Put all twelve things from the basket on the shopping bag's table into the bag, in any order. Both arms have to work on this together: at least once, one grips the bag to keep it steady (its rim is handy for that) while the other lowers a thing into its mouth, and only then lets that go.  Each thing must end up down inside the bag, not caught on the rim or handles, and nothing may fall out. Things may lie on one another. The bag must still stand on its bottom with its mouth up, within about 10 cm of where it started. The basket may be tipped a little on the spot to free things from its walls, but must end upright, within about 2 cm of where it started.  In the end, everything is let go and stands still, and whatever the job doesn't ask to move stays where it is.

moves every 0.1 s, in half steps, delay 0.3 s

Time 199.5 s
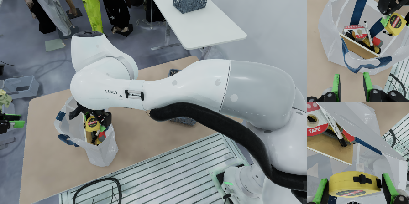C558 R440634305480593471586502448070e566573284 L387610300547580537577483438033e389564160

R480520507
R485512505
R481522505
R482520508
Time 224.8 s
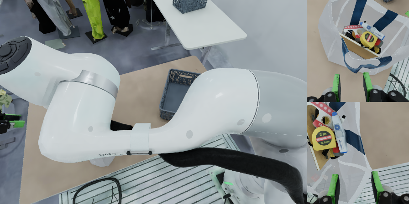C558 R452617304498598517598498522047e568570275 L387610300547580537577483438033e389564160

R530486490499500502522
R529490492500500500517
R529488492500500500516
R525488491499500502508
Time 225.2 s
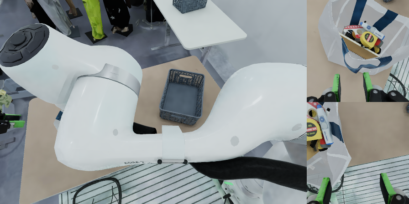C558 R460613302498599517597498522066e577563272 L387610300547580537577483438033e389564160

R519492495
R516496498
R514496497
R515494495
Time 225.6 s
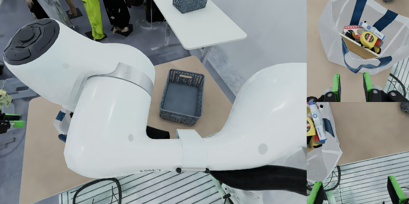C558 R465611300498598517598498522082e582561269 L387610300547580537577483438033e389564160

R514494497
R512496496
R509498499
hold
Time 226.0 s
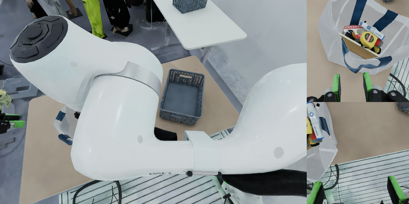C558 R468610300498598517598498522082e585560268 L387610300547580537577483438033e389564160

hold
hold
hold
hold
